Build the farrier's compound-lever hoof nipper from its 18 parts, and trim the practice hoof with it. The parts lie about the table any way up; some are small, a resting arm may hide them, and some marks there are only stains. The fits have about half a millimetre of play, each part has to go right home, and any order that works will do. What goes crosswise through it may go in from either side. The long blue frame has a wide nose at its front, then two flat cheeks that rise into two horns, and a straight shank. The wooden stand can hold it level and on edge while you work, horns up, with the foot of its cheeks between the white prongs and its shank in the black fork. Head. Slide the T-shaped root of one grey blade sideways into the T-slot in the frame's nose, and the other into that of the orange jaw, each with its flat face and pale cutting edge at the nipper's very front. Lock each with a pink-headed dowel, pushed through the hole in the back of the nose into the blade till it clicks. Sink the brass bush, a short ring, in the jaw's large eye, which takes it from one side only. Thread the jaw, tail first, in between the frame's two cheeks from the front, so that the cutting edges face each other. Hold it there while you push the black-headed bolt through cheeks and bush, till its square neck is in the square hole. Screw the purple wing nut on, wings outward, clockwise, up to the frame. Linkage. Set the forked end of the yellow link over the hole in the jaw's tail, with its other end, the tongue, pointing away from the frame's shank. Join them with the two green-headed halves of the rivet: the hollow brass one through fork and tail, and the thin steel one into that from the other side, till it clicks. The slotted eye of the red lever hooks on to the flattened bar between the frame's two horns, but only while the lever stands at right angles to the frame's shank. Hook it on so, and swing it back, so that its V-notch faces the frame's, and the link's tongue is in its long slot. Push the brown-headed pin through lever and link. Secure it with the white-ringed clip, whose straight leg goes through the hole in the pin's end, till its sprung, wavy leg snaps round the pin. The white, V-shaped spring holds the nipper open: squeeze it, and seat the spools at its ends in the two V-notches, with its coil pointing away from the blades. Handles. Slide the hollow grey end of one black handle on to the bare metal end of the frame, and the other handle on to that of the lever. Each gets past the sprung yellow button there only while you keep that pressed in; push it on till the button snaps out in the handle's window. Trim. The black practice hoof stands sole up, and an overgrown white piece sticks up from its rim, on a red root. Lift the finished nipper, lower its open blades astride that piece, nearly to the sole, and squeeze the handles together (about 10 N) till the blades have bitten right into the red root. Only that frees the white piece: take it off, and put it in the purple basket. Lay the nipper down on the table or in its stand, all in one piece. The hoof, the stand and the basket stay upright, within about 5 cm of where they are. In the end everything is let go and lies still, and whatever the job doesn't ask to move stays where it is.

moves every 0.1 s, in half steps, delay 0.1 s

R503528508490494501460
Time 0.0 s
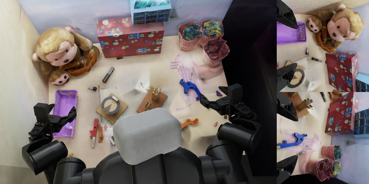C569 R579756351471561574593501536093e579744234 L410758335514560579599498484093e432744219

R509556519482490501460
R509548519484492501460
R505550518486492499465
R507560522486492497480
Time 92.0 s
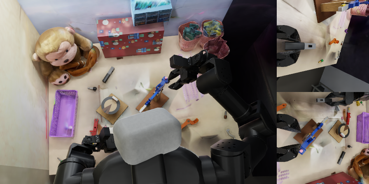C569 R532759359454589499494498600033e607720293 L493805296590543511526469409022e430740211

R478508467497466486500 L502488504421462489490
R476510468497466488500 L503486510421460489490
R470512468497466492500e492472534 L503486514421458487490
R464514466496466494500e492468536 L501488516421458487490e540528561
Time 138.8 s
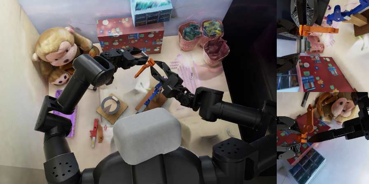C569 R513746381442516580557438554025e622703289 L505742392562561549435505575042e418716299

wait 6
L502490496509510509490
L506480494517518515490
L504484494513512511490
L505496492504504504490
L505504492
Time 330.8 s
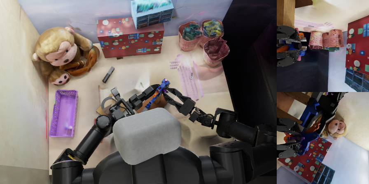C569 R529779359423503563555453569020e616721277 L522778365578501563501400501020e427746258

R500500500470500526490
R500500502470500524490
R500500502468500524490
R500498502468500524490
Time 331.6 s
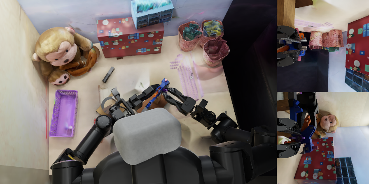C569 R528779359421503561561508578020e616722276 L522778365578501563501400501020e427746258

R502498500468502524490
R502498500470500524490e509498485
R502498500470500524490e507498484
R502498502468502524490
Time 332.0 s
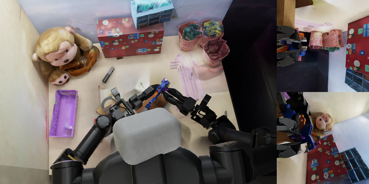C569 R528779359421502561557536574020e617721274 L522778365578502563501400501020e427746258

R502498502468500524490
R502498502470500524490
R502498502470500524490
R502498502468500524490
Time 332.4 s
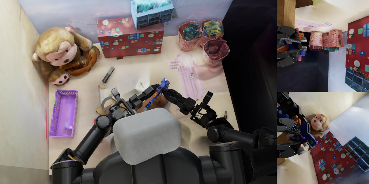C569 R528779359420502560548562562020e618720273 L522779365578502563501400501020e427746258

R502498502468500524490
R502498500470500524490
R502500502470500524490
R502500502468500524490
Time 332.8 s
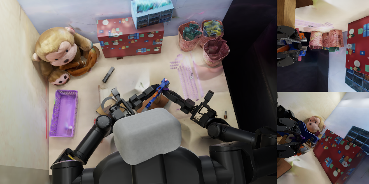C569 R528779359420501560535582546020e619719274 L522779365578502563501400501020e427746258

R502500502481500513490
R504498500e501502492
R504500500e499504492
R504498502
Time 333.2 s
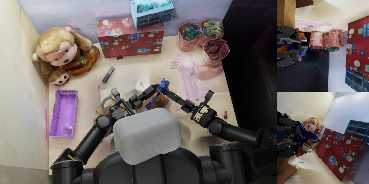C569 R528779359419501559528589537020e620718273 L522779365578502563501400501020e427746258

R500500500
hold
hold
hold
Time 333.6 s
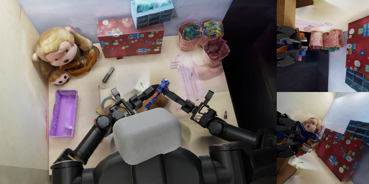C569 R528779359420501559528589537020e620718273 L522778365578501563501400501020e427746258

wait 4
R500500500500500500533
R500500500500500500533
R500500500500500500529
R500500500500498500512
hold
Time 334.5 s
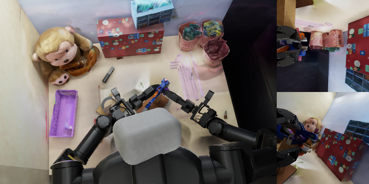C569 R528779358420501559528589537050e620718273 L522779365578502563501400501020e427746258

hold
hold
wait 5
R500500498536500472500
R500500498572500447500
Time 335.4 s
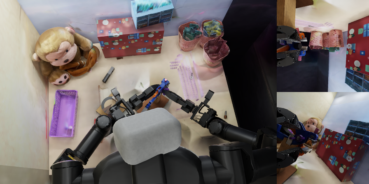C569 R528778359419501559532585542051e619719273 L522779365578502563501400501020e427746258

R498506496582500439500
R497512492582500439500
R500510496582500437500
R502508500582500437500e478522499
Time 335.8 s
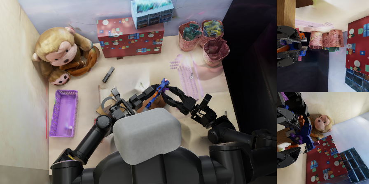C569 R528778358420501559557526578051e616723273 L522779365578502563501400501020e427746258

R504502504576500443500e484516497
R508500507550502463500
R506498506550502465500
R502498504540502473500
